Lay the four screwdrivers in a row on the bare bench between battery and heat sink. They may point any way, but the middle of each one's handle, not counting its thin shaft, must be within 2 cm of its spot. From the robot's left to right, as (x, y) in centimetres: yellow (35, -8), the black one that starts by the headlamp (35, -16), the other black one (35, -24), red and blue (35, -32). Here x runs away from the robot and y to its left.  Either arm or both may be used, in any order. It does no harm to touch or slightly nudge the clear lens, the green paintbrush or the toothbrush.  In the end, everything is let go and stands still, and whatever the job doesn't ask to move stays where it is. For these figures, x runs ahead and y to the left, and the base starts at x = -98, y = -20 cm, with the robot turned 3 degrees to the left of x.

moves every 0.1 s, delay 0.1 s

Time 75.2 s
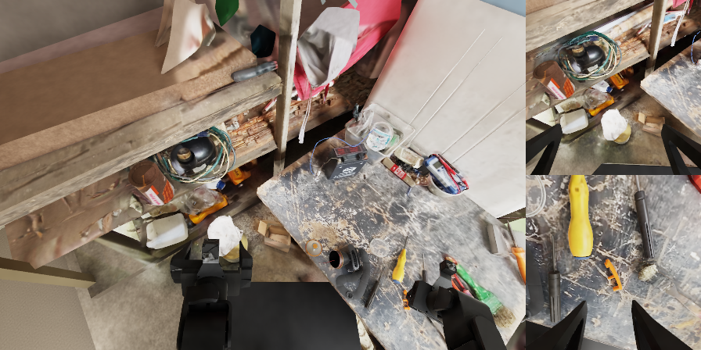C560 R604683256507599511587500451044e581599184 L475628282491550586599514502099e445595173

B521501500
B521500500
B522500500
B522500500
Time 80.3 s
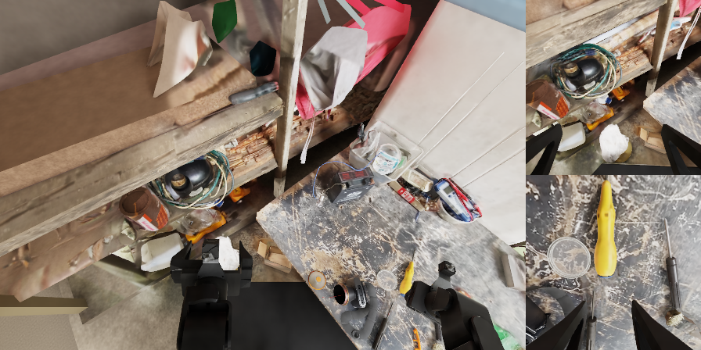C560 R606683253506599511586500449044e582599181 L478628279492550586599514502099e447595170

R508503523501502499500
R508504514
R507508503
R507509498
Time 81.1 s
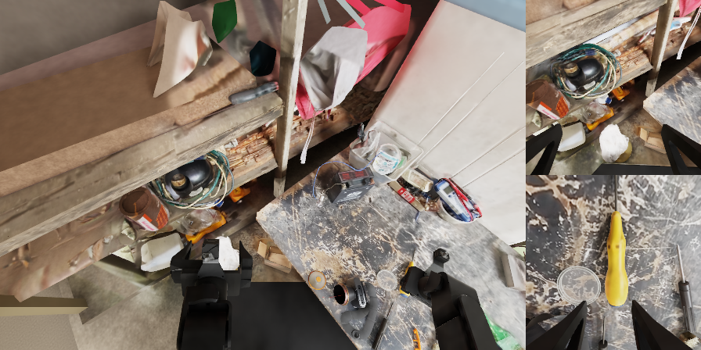C560 R607687261506599512584501446044e583603189 L478628279492550586599514502099e447595170

R506506499
R506503499
R506501499
R506499499
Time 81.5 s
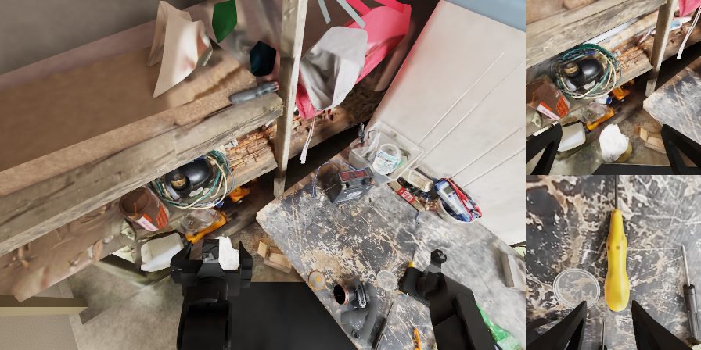C560 R607689261506599512584501446044e583603190 L478628279492550586599514502099e447595170

R506499499
R506499500
R506499499
R505499499
R502499500
hold
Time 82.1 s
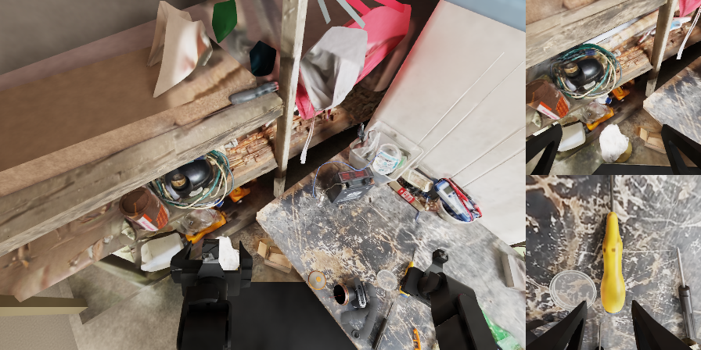C560 R608689260507599512584500446044e584603190 L478628279492550586599514502099e447595170

hold
R502507499
R503515498500499499500
R502518497
R499516497
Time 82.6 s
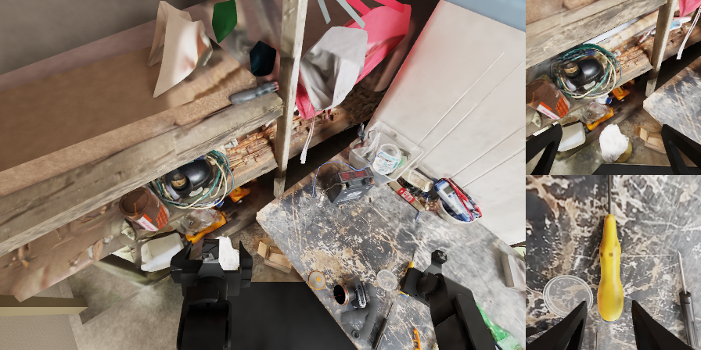C560 R609692261508599513585500447044e584603192 L478628279492550586599514502099e447595170

R498512498
R499509499
R500505499
hold
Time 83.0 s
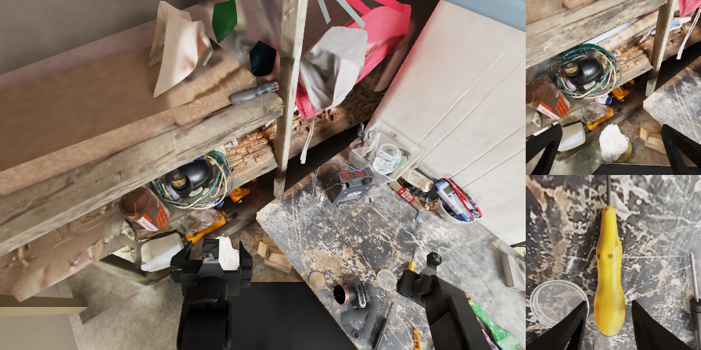C560 R609696260508599512585500447044e584604194 L478628279492550586599514502099e447595170

R500500500500499500460
R500500500500500500460
R500500500500500500470
R500500500500500500474
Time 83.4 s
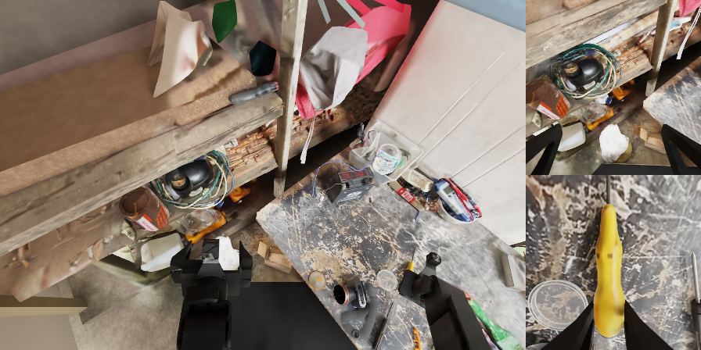C560 R609697260508599512585500448027e585604194 L478628279492550586599514502099e447595170

R500500500500500500474
R500500500500500500474
R501486501
R501471502
R509468518502496499490
R516476524502494499490
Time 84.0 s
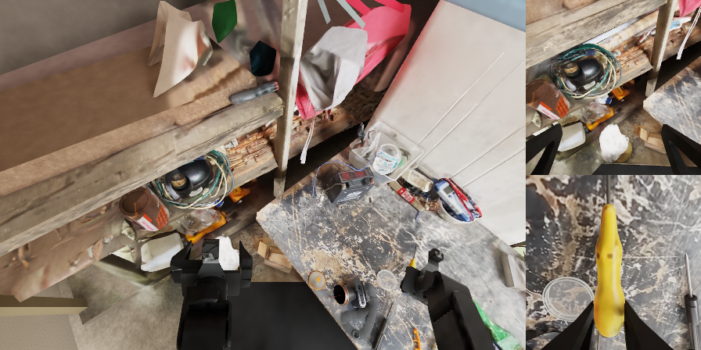C560 R609691262507599511586500448027e585603194 L478628279492550586599514502099e447595170

R520482526501494499490
R512488537502494499490
R500495541502493500490
R495501536500494501490
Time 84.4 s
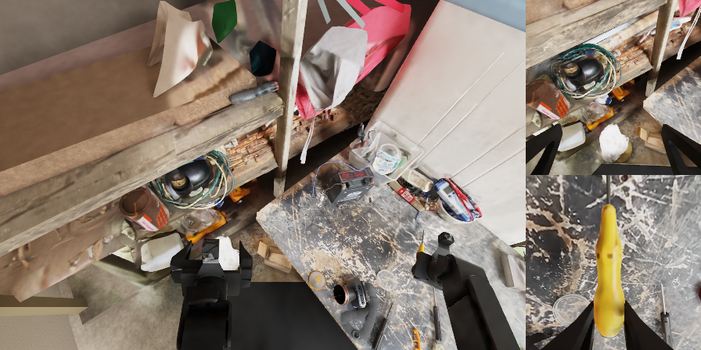C560 R615685272508599513590499455027e591603198 L478628279492550586599514502099e447595170

R488501529499494501490
R480501525499494500490
R473502524500494500490
R472507523501494501490
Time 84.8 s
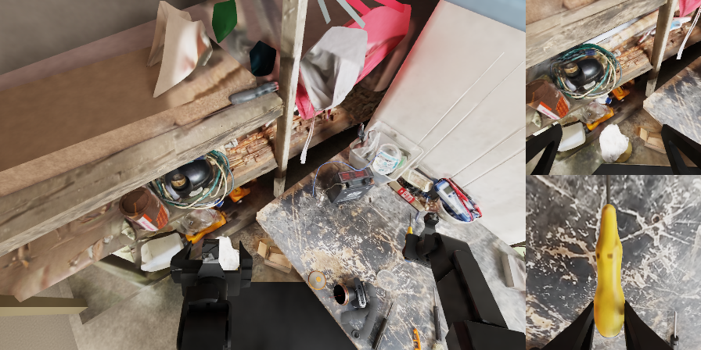C560 R612685284508599513593498464027e592604208 L478628279492550586599514502099e447595170

R471511519500494502490
R475513512499495502490
R479511510500497502490
R485507506
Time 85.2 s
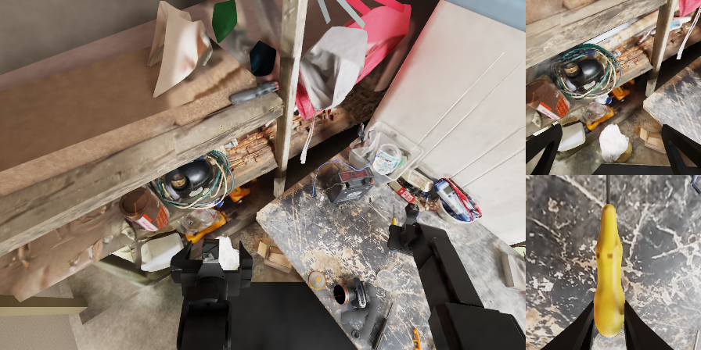C560 R604688291506599514595498470027e591606215 L478628279492550586599514502099e447595170

R489508502
R494510501
R494511500
R493510500
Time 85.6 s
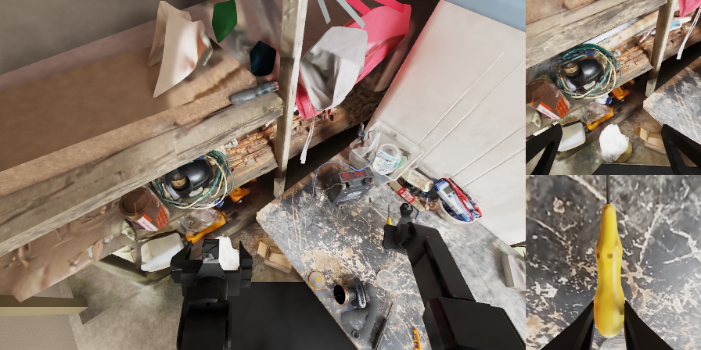C560 R602691292506599514596499471027e590606217 L478628279492550586599514502099e447595170

R493509500
R493509500
R493509500
R493506501
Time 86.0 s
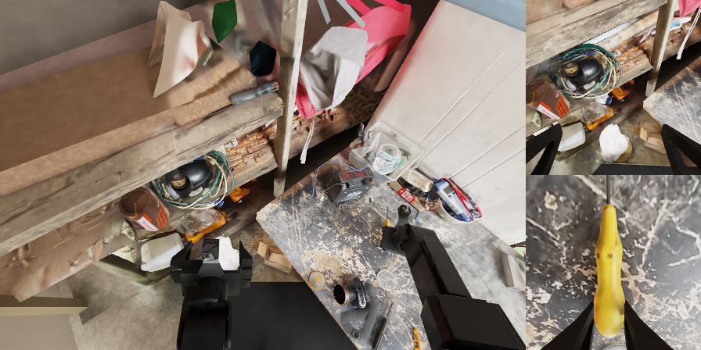C560 R603694292506599514596498470027e590606219 L478628279492550586599514502099e447595170

R493504501
R493502501
R493501501
R493500502
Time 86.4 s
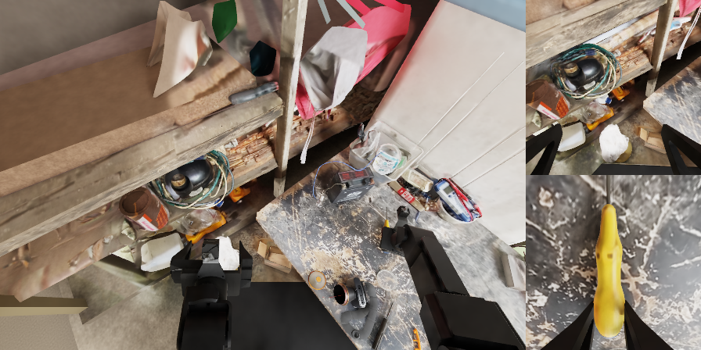C560 R603695291506599513596499470027e590606219 L478628279492550586599514502099e447595170

R493500502
R494500502
R496499502
R499499501
hold
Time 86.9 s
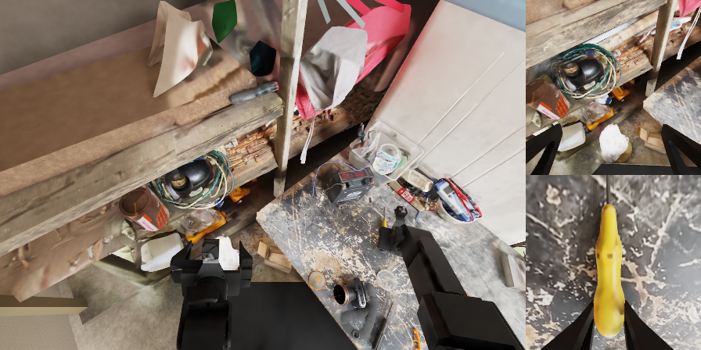C560 R601696292505599513596499471027e589607220 L478628279492550586599514502099e447595170

hold
R500499501500499500514
R500499501500499500514
R501499501500500499513
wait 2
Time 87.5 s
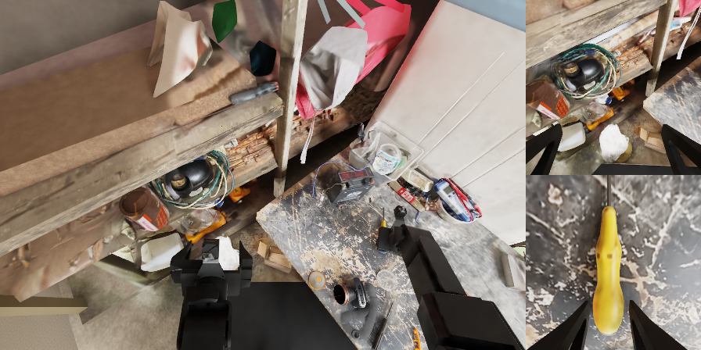C560 R601696292505599513596499471039e589607219 L478628279492550586599514502099e447595170

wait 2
R499487498
R499473495
R495474482502502500500
R493486462500505500500
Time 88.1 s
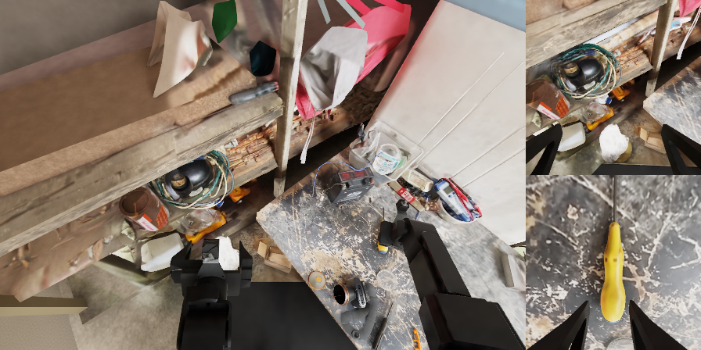C560 R600688294506599515596499472039e588607217 L478628279492550586599514502099e447595170

R490494454498506501500
R489497457499506501493
R491497461501506501493
R492500459500505501495
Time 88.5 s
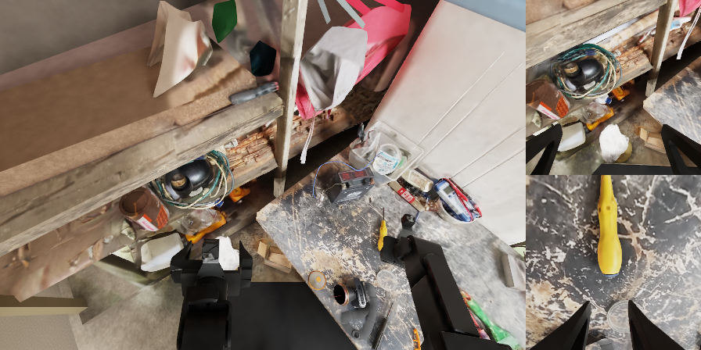C560 R596685281506599514594499465034e584606203 L478628279492550586599514502099e447595170

R491502455498506501500
R491502455498506500500
R491501458499506500500
R491502455499506501500
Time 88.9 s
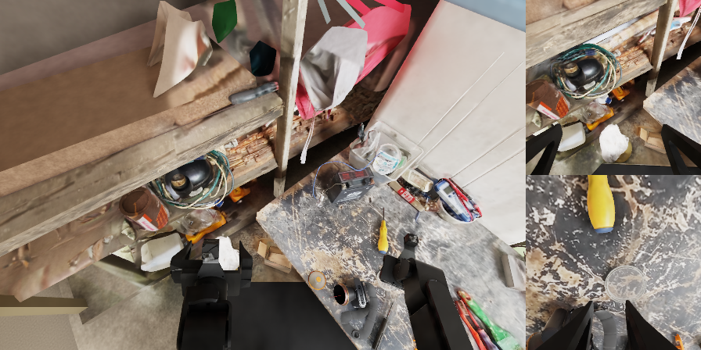C560 R592685267507599514591500459031e579604191 L478628279492550586599514502099e447595170

R492502454499506501500
R492501454498506501500
R491501454498506501500
R492501455499506500500
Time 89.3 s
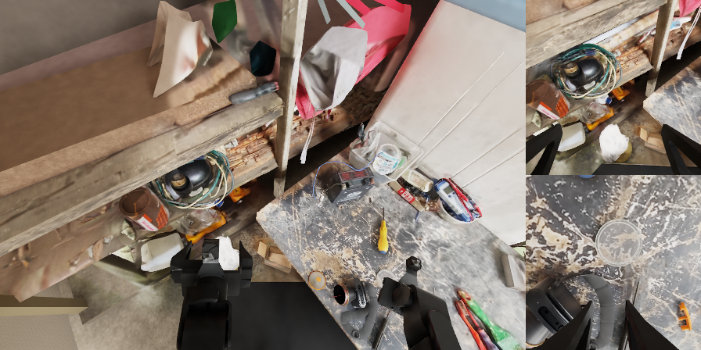C560 R588685253507599514588500453031e573600180 L478628279492550586599514502099e447595170

R492501455498506500500
R492505457498506501500
R494507463498506501500
R496507467498505500500e500489484
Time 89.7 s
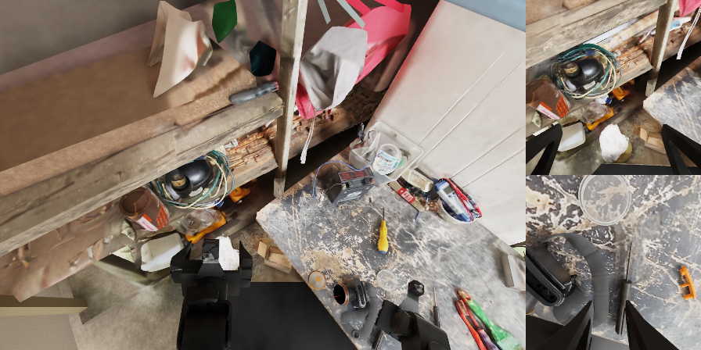C560 R585686241508599514585501447031e567596171 L478628279492550586599514502099e447595170

R496508469498504500500e504490486
R495507471496501501500
R501510479496501500500
R503512486
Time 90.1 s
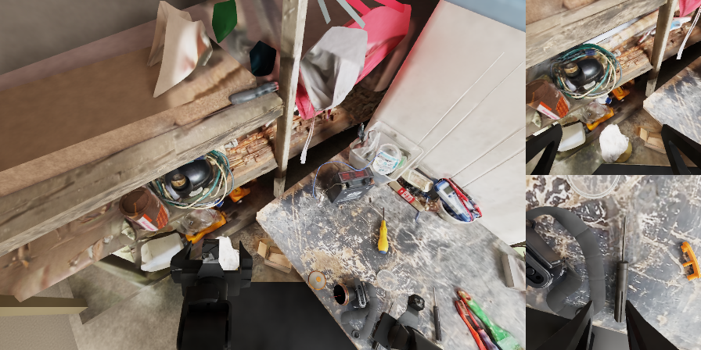C560 R582687235508599514582501443031e566594167 L478628279492550586599514502099e447595170

R502513487
R502512490e511500502
R503511494e512501504
R504511496
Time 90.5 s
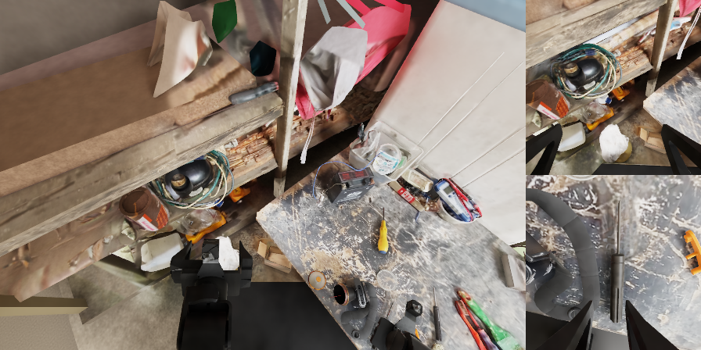C560 R582691232508599513582501443031e567594168 L478628279492550586599514502099e447595170

R504510495
R502507494
R502504494
R503503495
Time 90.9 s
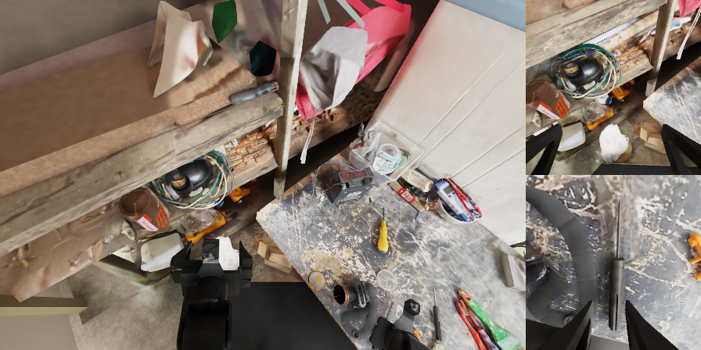C560 R582693232509599512582500443031e569595169 L478628279492550586599514502099e447595170

R503503495
R503503495
R503502496
R502501498
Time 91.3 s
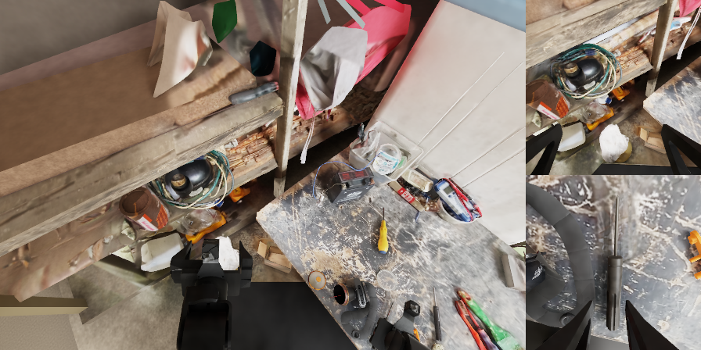C560 R583693231508599512582500443031e569595169 L478628279492550586599514502099e447595170

hold
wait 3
R502504500500501500500
R503509501500502500500
R503510501
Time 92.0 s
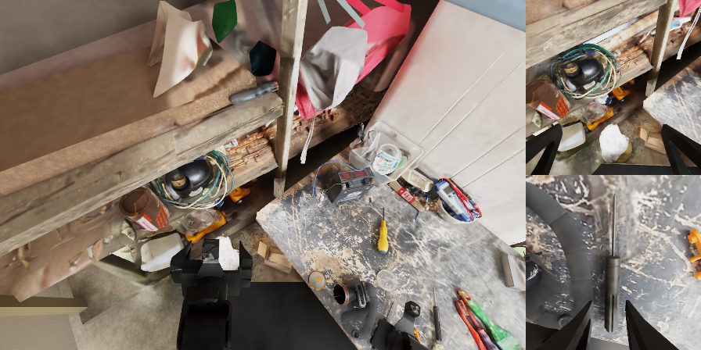C560 R583695231508599511582500442031e569595169 L478628279492550586599514502099e447595170

R502509501
R502506499
R501505498
R502503499
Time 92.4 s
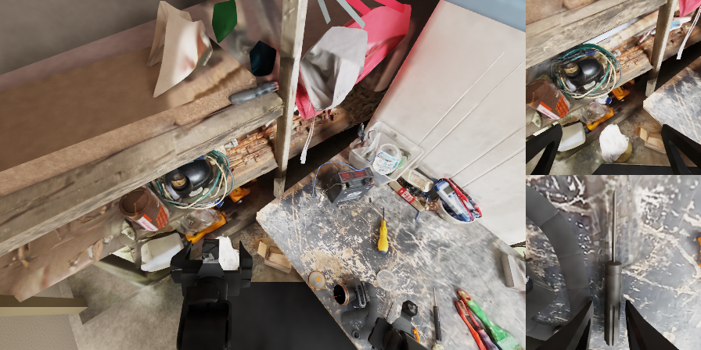C560 R583698231508599511581500442031e570596171 L478628279492550586599514502099e447595170

Re505500501
R502500501500501500469
R502499501500500499469
R498500500500500500482
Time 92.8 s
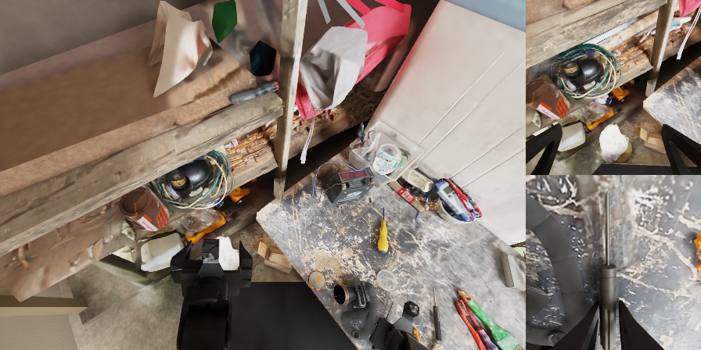C560 R584698231509599511581500441016e571596172 L478628279492550586599514502099e447595170

R497500500500500500487
R497500500500500500487
R498500500500500500487
R501484502500499500490
R503469504
R514468516502495499490
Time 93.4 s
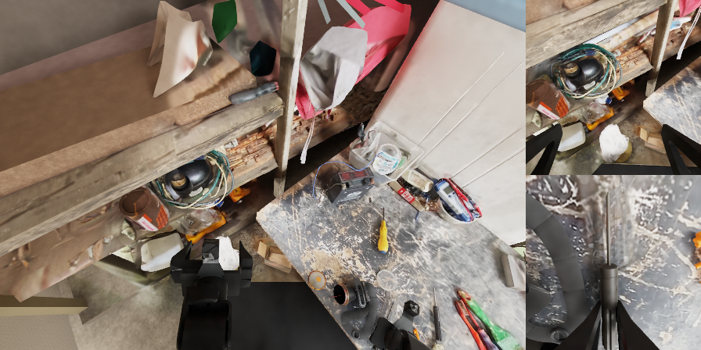C560 R584696232508599510581500441014e572596172 L478628279492550586599514502099e447595170

R523478519502492499490
R532484525501490498490
R533488530501491498490
R529493537503491499490
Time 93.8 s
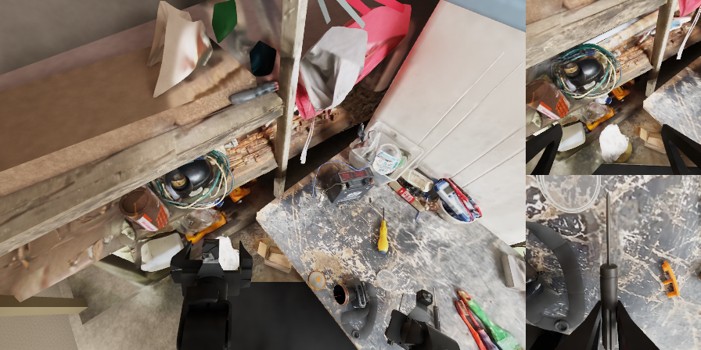C560 R592689237507599510586499449014e579594172 L478628279492550586599514502099e447595170

R528497535502491500490
R521500517500495499490
R520501515499495499490
R519502519499493500490
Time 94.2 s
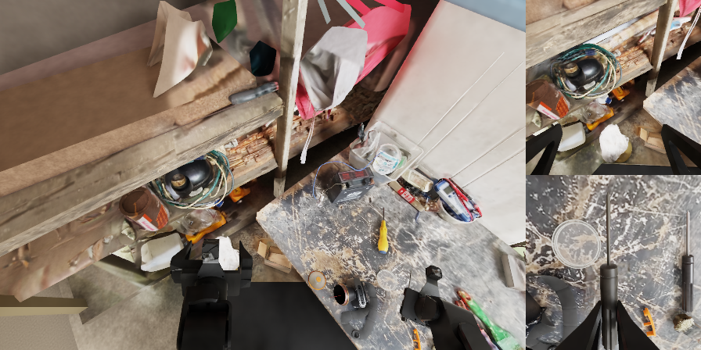C560 R601687249507599514591500459014e590596180 L478628279492550586599514502099e447595170

R525501530500492500490
R523498523501496499490
R519499521500496499490
R513502522499493500490
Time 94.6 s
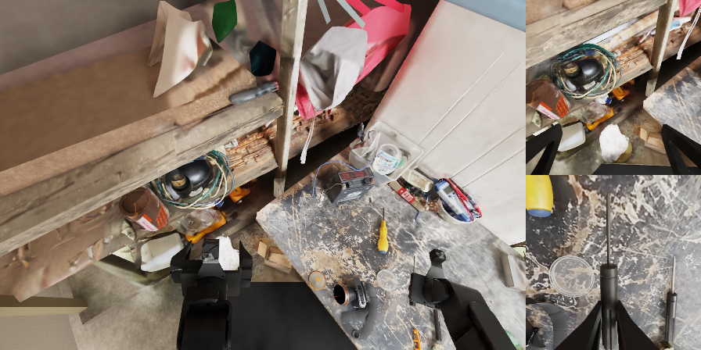C560 R609686259506599515594500467014e597596188 L478628279492550586599514502099e447595170

R516503531499492500490
R518498527501496499490
R514499525500496499490
R508503523499493500490
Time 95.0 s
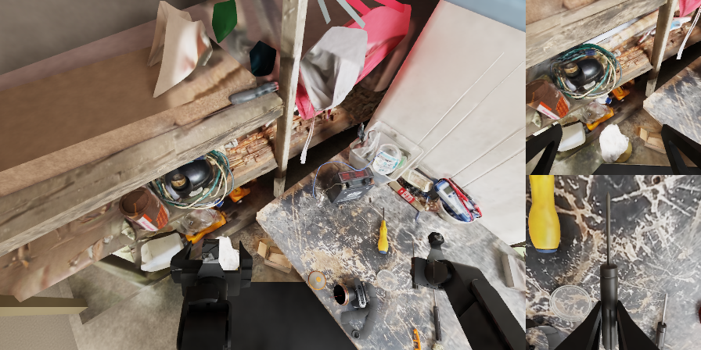C560 R613686270504599515597500475014e602597198 L478628279492550586599514502099e447595170

R510503532499492500490
R514498527500495499490
R514503523500496498490
R509511516499494499490
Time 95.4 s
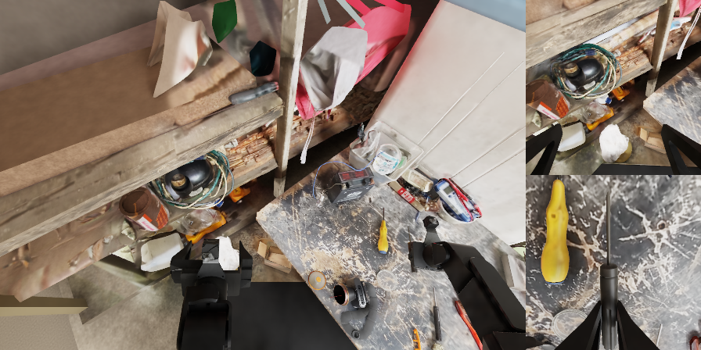C560 R616687281502599516599501484014e606598208 L478628279492550586599514502099e447595170

R507514515497494500490
R511508518499496499490
R511504512
R507509500
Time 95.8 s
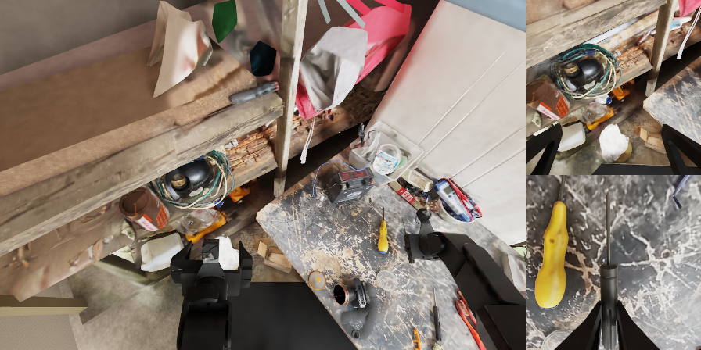C560 R617690288501599515600501491014e608597217 L478628279492550586599514502099e447595170

R503512496
R502511496
R501509499
R500508500
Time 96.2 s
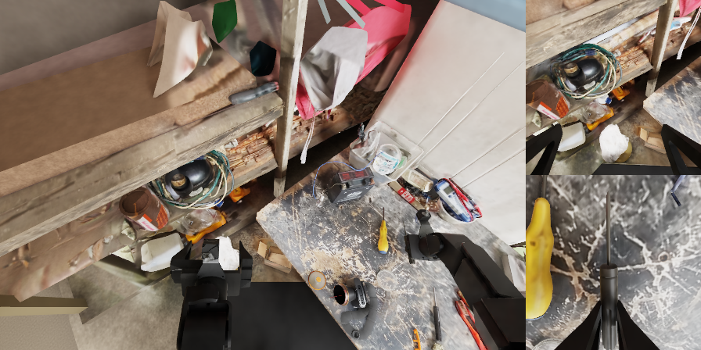C560 R619694288502599515600500491014e608597220 L478628279492550586599514502099e447595170

R500508499
R499509499
R498507499
R497504499
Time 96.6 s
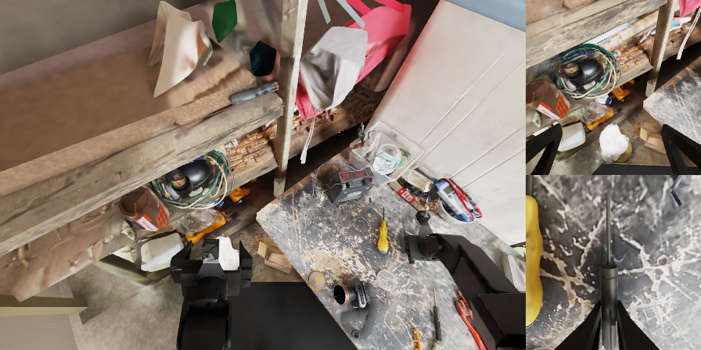C560 R620696288502599514600499491014e608597223 L478628279492550586599514502099e447595170

R496502500
R496502500
R496502500
R497501500
hold
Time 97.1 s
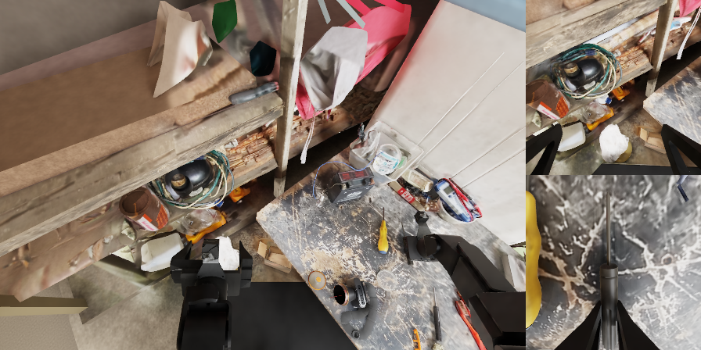C560 R619697287502599514600499491014e608598223 L478628279492550586599514502099e447595170

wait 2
R500499500500499500518
R500499500500499500518
R501499501500500500516
hold
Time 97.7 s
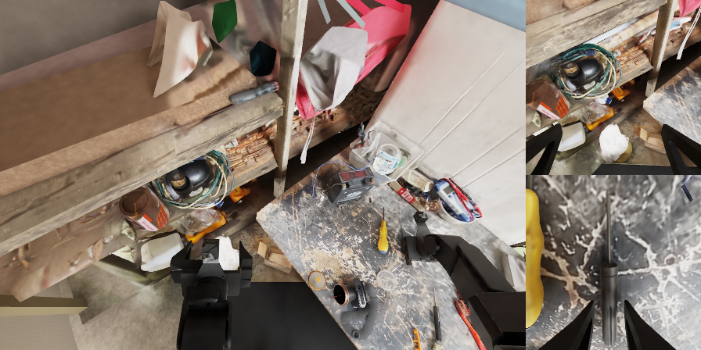C560 R619697287502599514600500492030e608598223 L478628279492550586599514502099e447595170

hold
hold
hold
R501486499
R501473498
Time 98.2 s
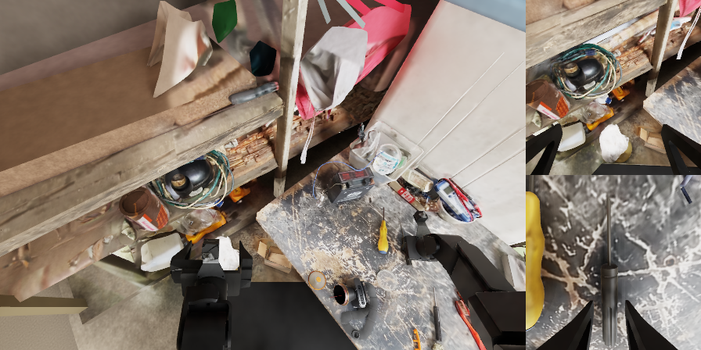C560 R619697288501599513600500492031e608598222 L478628279492550586599514502099e447595170

R502470487501501500500
R509476469500502499500
R509483465499503499500
R507490463498503500500
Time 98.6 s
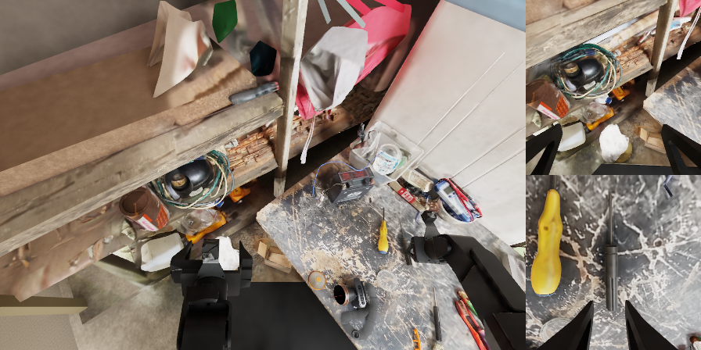C561 R616687283501599512600500491031e606595214 L475627278491550586599514503099e445594170

R506494465499503500500
R509496462498503499500
R510498458498504500500
R510498459498504500500
